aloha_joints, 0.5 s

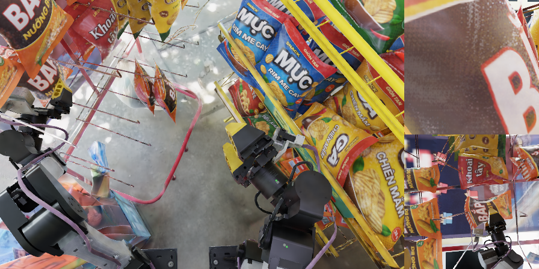R joints -17 37 41 -11 -55 85, 249 -84 889, 79 61 -7, -7 -3 -100, 94. L joints 40 115 56 76 48 -14, 451 366 793, 97 -16 20, -16 -99 1, 92. Camera 68 -12 1427, 34 -3 -94, -4 -100 2
[0.698, 2.000, 0.971, 1.330, 0.831, -0.236, 0.98, -0.294, 0.651, 0.711, -0.185, -0.955, 1.483, 1.00]

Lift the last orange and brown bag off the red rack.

[0.684, 2.010, 0.984, 1.314, 0.837, -0.228, 0.93, -0.294, 0.651, 0.711, -0.185, -0.955, 1.483, 1.00]
